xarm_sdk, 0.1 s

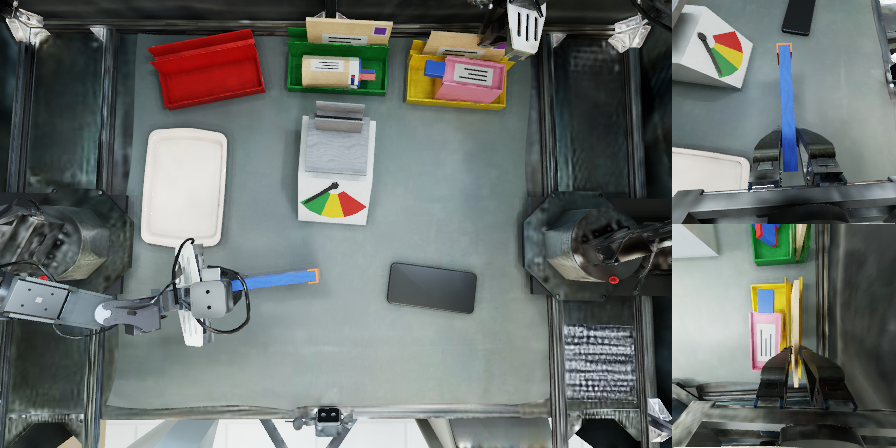R 359 -269 97, 2 27 -96, 100 -6 0, 6. L -69 149 62, 7 -64 -77, -99 -12 0, 17. Camera -10 -1 705, 7 -2 -100, 0 -100 2
right.set_servo_cartesian([359.4, -269.2, 96.7, 179.8, -15.7, 86.4])
right.set_gripper_position(77)
left.set_servo_cartesian([-68.9, 148.7, 61.8, 179.6, -40.1, -82.8])
left.set_gripper_position(218)

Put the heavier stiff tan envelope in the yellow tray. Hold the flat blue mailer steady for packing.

right.set_servo_cartesian([358.9, -268.7, 92.0, 179.8, -15.6, 86.4])
right.set_gripper_position(274)
left.set_servo_cartesian([-68.9, 148.7, 61.8, 179.6, -40.2, -82.8])
left.set_gripper_position(0)
